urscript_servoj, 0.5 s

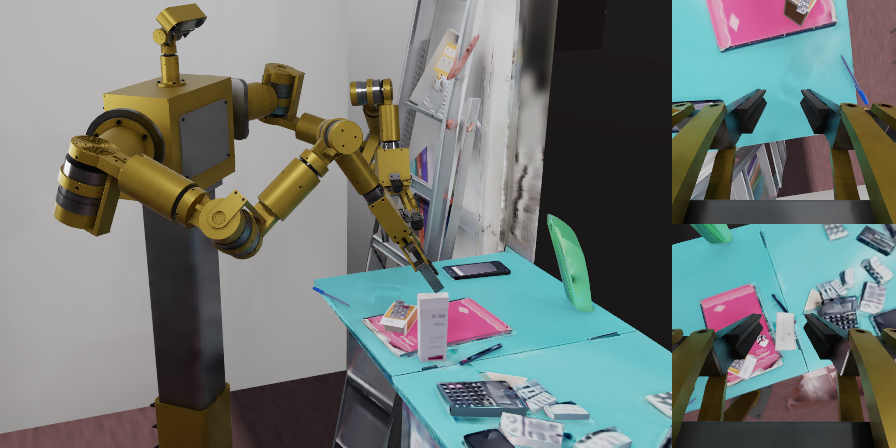R joints -20 68 58 -78 37 99 18, 654 -178 183, 53 21 -82, 38 -93 0, 55. L joints 14 76 -40 -91 -66 108 -19, 474 164 129, 17 -30 -94, -86 -51 0, 46. Camera 983 -1676 860, -32 88 -34, 94 34 0
servoj([-0.3541, 1.1892, 1.0145, -1.3563, 0.6519, 1.7205, 0.3118]) # right
rq_move(101) # right
servoj([0.2454, 1.3286, -0.6916, -1.5798, -1.1469, 1.8774, -0.3284]) # left
rq_move(127) # left

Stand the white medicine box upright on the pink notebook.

servoj([-0.4608, 1.1637, 0.9955, -1.3831, 0.6388, 1.6235, 0.3150]) # right
rq_move(121) # right
